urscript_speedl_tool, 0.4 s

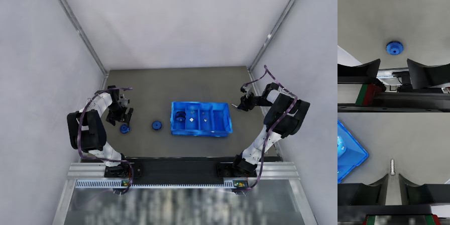R 434 820 496, -51 71 48, 69 1 72, 31. L -324 790 363, 0 100 -1, 98 0 -17, 83. Camera 855, -4 87 48, 100 4 0

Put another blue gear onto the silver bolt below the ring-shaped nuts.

speedl(in_tool([-0.014, -0.003, 0.018, 0.00, -0.01, -0.01]), a=5) # right
rq_move(160) # right
speedl(in_tool([0.005, 0.004, 0.057, 0.01, 0.01, 0.00]), a=5) # left
rq_move(1) # left
